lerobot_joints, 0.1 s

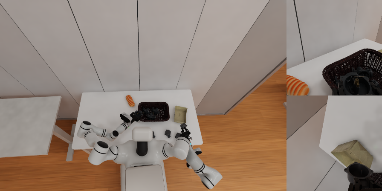R joints -42 83 -134 -92 54 -39 123, 232 -382 133, 92 -7 -38, -19 77 -61, 20. L joints -46 -85 -4 -110 37 52 71, 375 16 169, 69 -55 -47, -63 -78 0, 54. Camera -190 -2 1444, 51 -3 -86, -5 -100 0
{"right_j1.pos": -42.0, "right_j2.pos": 83.2, "right_j3.pos": -134.2, "right_j4.pos": -92.2, "right_j5.pos": 53.9, "right_j6.pos": -39.4, "right_j7.pos": 123.3, "right_grip.pos": 32, "left_j1.pos": -46.2, "left_j2.pos": -85.2, "left_j3.pos": -4.0, "left_j4.pos": -110.2, "left_j5.pos": 37.1, "left_j6.pos": 52.0, "left_j7.pos": 71.3, "left_grip.pos": 87}

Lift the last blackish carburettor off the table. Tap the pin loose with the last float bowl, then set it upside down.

{"right_j1.pos": -40.3, "right_j2.pos": 82.9, "right_j3.pos": -135.8, "right_j4.pos": -86.2, "right_j5.pos": 55.4, "right_j6.pos": -44.3, "right_j7.pos": 133.7, "right_grip.pos": 0, "left_j1.pos": -46.2, "left_j2.pos": -85.2, "left_j3.pos": -4.0, "left_j4.pos": -110.2, "left_j5.pos": 37.1, "left_j6.pos": 52.0, "left_j7.pos": 71.3, "left_grip.pos": 21}
